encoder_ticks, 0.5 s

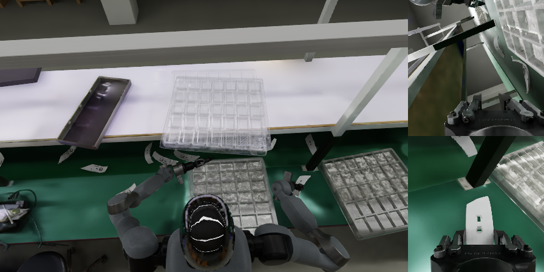R joints -74 36 15 100 82 -30 71, 401 -588 57, 33 -65 -68, -58 -71 40, 47. L joints 23 -56 50 -62 66 -19 -42, 562 -65 155, 29 -96 -1, 33 11 -94, 29. Camera -137 3 1429, 56 -2 -83, -6 -100 -2
1206,2452,2216,3191,2975,1710,2859,47,2306,1407,2613,1342,2795,1833,1566,29

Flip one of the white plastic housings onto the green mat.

1236,2444,2145,3146,2967,1758,2836,68,2306,1407,2613,1342,2795,1833,1566,30
